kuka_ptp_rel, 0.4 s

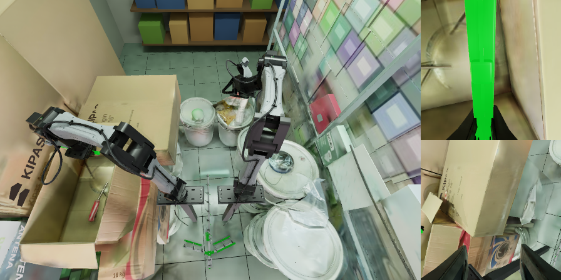R joints -12 101 105 -84 -51 -19, 360 -80 429, 27 73 -63, 30 -68 -67, 49. L joints 69 103 100 -78 3 -10, 137 475 334, 11 12 -99, 98 -19 8, 12. Camera -188 13 994, 49 -2 -87, -2 -100 1

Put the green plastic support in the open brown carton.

R: GRIP(49.6)
L: PTP_REL {A1 0.98, A2 4.51, A3 -15.95, A4 15.46, A5 -0.26, A6 -3.78}
L: GRIP(0.0)
